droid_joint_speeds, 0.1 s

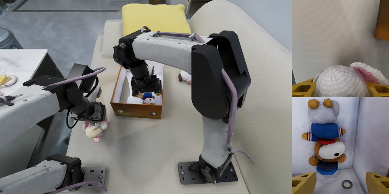R joints 40 113 93 -78 13 47, 287 -39 101, 4 -26 -97, -11 -96 25, 58. L joints -17 64 40 -52 -3 -11, 206 180 82, 25 -1 -97, -8 -100 -1, 42. Camera -52 -1 559, 58 -4 -82, -5 -100 1

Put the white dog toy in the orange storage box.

[-0.65, -0.11, 0.22, -0.12, -0.10, -1.51, 0.27, 0.00, 0.00, 0.00, 0.00, 0.00, 0.00, 0.62]
